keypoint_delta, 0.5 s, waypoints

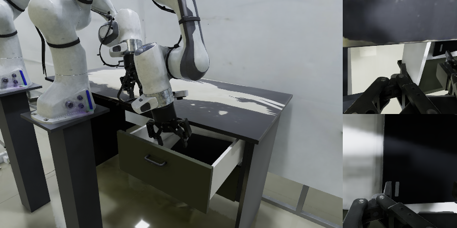R 18 410 690, 26 97 4, 90 -22 -36, 86. L -127 292 860, 13 91 -41, 83 -32 -46, 48. Camera 665, 1 39 92, 100 -3 0

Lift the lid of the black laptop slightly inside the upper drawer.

R481530507515503497514487484 L500500500504498498496501502
